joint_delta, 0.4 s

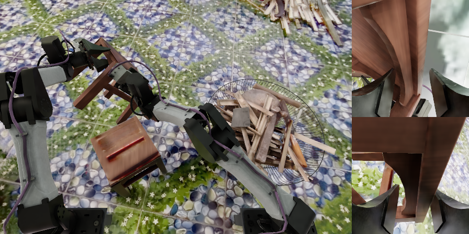R joints 47 167 132 23 17 -25, 544 182 366, 85 49 -21, 52 -71 48, 46. L joints 13 155 113 26 70 -83, 601 273 447, 54 -84 -9, 17 0 99, 52. Camera 23 4 986, 47 -1 -88, 0 -100 2

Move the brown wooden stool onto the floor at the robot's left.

R497536506577473307455 L521518445611507511494
